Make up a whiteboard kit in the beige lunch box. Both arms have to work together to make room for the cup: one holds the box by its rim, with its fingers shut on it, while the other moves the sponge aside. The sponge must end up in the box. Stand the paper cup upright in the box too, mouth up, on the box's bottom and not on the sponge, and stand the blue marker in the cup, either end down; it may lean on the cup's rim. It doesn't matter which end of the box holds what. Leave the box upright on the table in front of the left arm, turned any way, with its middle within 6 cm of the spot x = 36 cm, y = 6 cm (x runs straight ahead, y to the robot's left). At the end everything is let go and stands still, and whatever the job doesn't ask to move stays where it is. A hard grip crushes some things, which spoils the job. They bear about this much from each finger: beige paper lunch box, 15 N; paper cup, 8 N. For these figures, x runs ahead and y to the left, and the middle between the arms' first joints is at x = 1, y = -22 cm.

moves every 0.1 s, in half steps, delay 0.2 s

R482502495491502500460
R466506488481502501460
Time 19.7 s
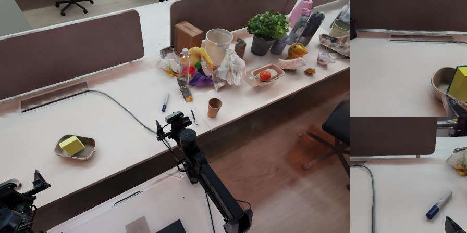C555 R491679370447508585585508552088 L363681303456512589589489545088

R453500485473508503460
R447494484468514505470
R443494484465516505482
R442496485464516507493
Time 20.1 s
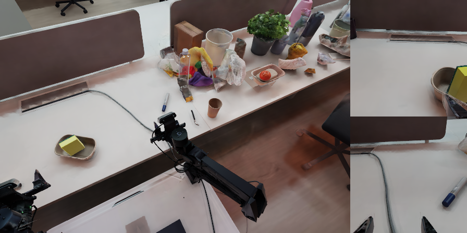C555 R484682366445519582584512553044 L363681303456512589589489545088

R441502483462514506500
R438506479463514504500
R440506480461514503500
R440506480461514503500
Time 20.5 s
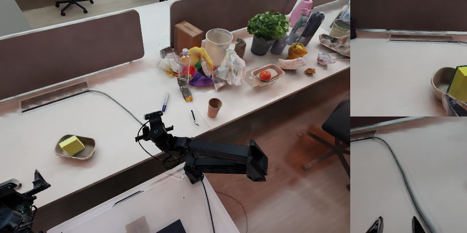C555 R469682361450541576587525544027 L363681303456512589589489545088

R439508477461512503500
R437512474460508502500
R435510473460508502500
R435510473461508501500
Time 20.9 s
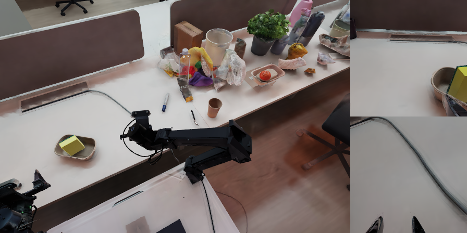C555 R457683357454558567589534531027 L363681303456512589589489545088

R435510473459508500500
R438510472459508500500
R436510471459508500500
R438510472460508498500
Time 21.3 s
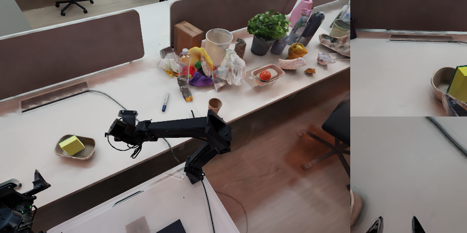C555 R443685353456573552589541518027 L363681303456512589589489545088

R438510472460508498500
R438510472460508498500
R444508473463508500500
R453506478469506498500
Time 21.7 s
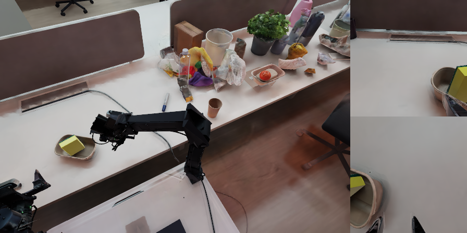C555 R430686348458584533590543504027 L363681303456512589589489545088

R462504481473506499500
R481502489485504498500
R486502492488504498500
R483500493488502498500
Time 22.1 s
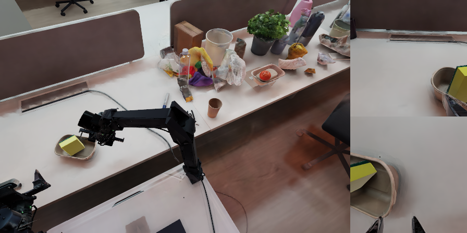C555 R420688344459589518590543493027 L363681303456512589589489545088

R482500492487502499500
R488500493489502499500
R489500496491504500500
R489500496491504500500
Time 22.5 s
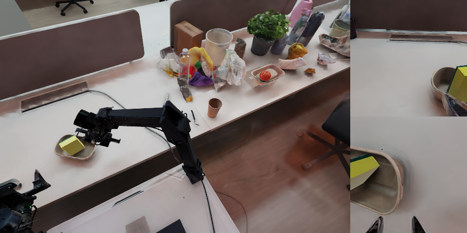C555 R416688343459591512590542489027 L363681303456512589589489545088

R489500496491502500500
R491498495492502498500
R497498498
hold
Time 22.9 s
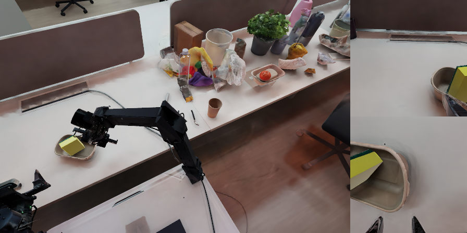C555 R414688342459591507590541486027 L363681303456512589589489545088

R504498500
R503498502
R502498501
R502498501
